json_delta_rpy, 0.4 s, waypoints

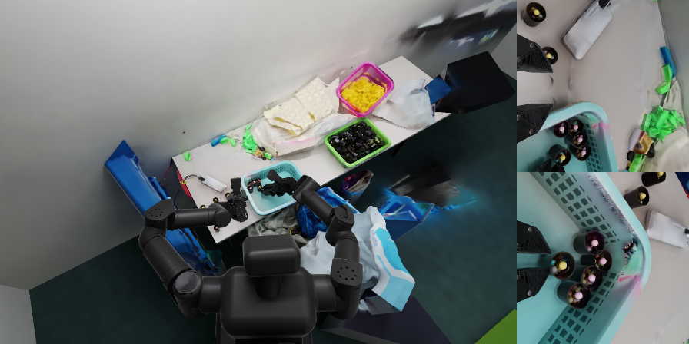R 598 -1 28, 26 62 -74, 93 -38 1, 17. L 522 138 128, 68 10 -72, 14 -99 0, 37. Camera -103 25 1388, 51 0 -86, 1 -100 0

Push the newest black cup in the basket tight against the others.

{"right": {"position": {"x": 5.2, "y": 15.9, "z": 0.1}, "rotation": {"roll": 0.0, "pitch": 0.0, "yaw": 0.3}}, "left": {"position": {"x": -25.2, "y": 46.1, "z": -12.3}, "rotation": {"roll": 0.2, "pitch": -1.0, "yaw": 0.1}, "grip": 0.35}}
